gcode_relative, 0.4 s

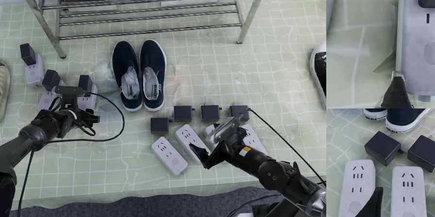R 212 -135 122, 60 49 -63, 60 -80 -6, 84. L 338 226 28, 43 -6 -90, -13 -99 0, 50. Camera -3 -6 854, 39 -2 -92, -7 -100 0

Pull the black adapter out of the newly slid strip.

T1 G91 G1 X-17.5 Y53.4 Z-0.2 A2.9 B-3.7 C5.1 S84.0
T2 G91 G1 X-43.5 Y-13.5 Z0.6 A0.0 B0.1 C-5.2 S47.9
